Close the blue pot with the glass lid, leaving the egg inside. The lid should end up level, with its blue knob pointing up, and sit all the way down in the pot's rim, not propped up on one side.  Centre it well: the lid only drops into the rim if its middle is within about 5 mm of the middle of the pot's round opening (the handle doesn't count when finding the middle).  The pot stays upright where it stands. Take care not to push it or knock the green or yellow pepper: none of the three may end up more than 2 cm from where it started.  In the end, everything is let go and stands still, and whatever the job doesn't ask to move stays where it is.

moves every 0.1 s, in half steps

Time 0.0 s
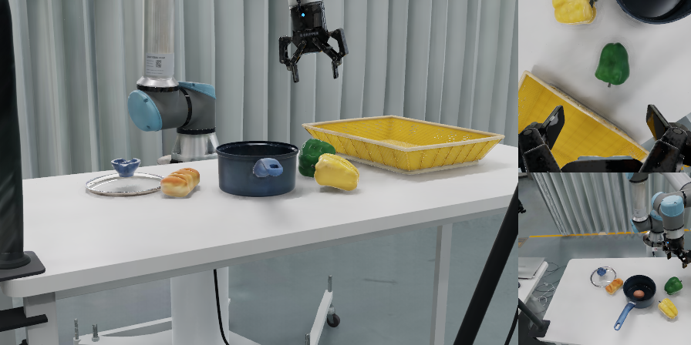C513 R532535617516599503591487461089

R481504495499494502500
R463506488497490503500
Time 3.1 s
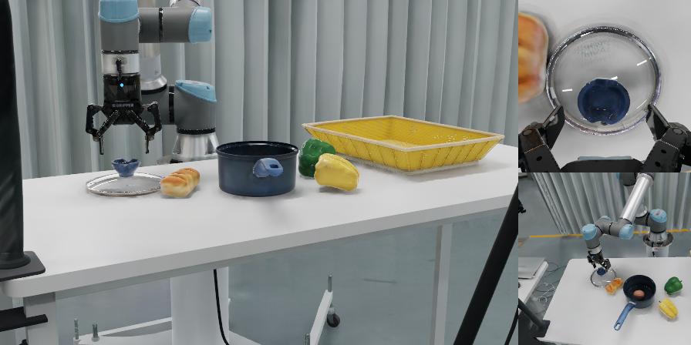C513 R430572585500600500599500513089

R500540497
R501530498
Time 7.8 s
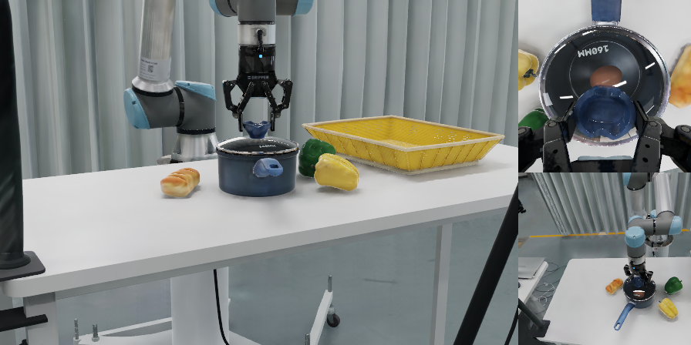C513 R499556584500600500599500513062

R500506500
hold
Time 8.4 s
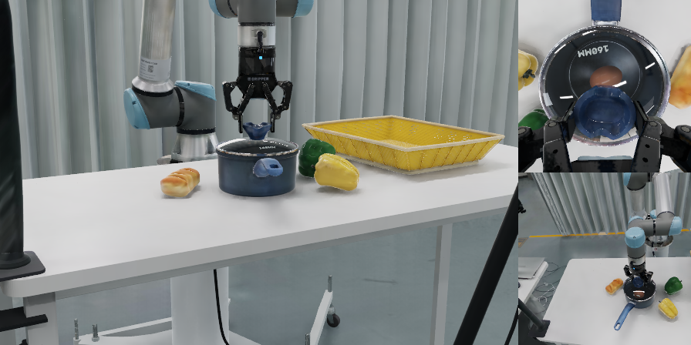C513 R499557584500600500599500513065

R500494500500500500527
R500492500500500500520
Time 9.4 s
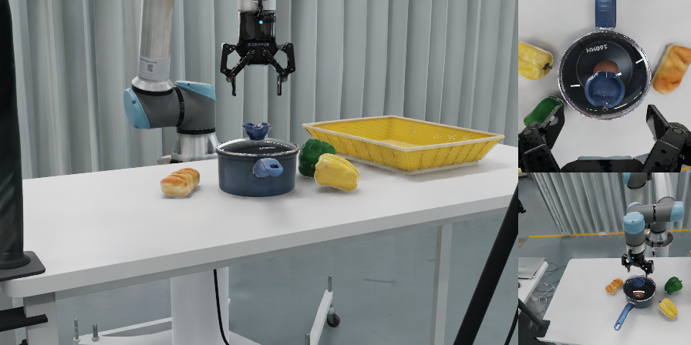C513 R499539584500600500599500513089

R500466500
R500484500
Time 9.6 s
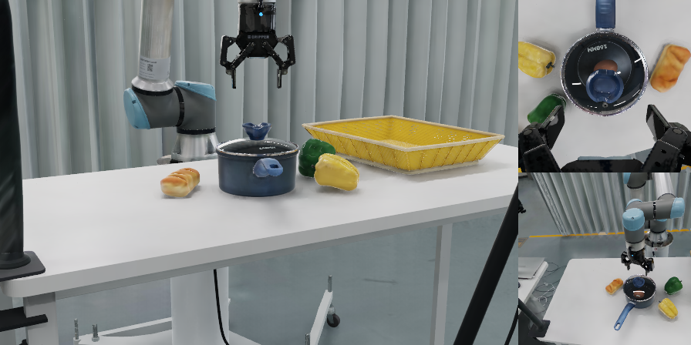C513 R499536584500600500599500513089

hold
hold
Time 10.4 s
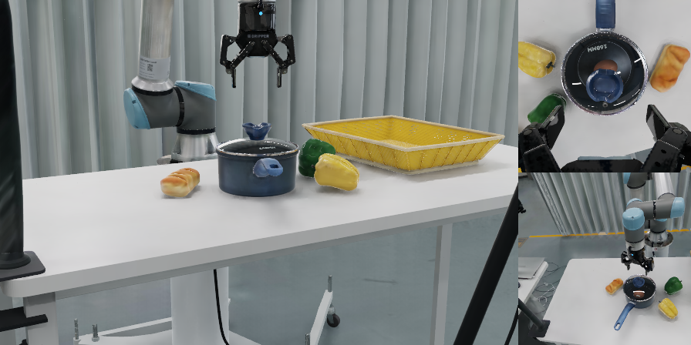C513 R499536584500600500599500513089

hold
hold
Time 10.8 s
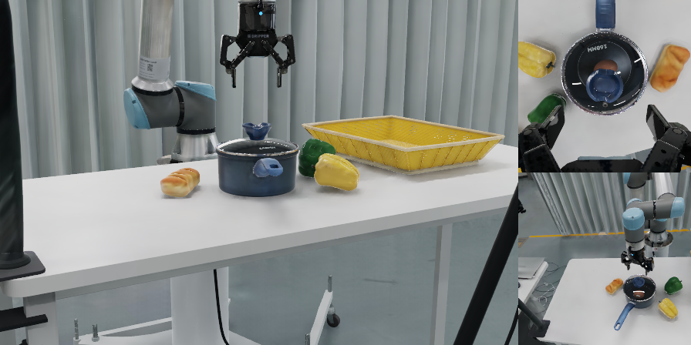C513 R499536584500600500599500513089

done
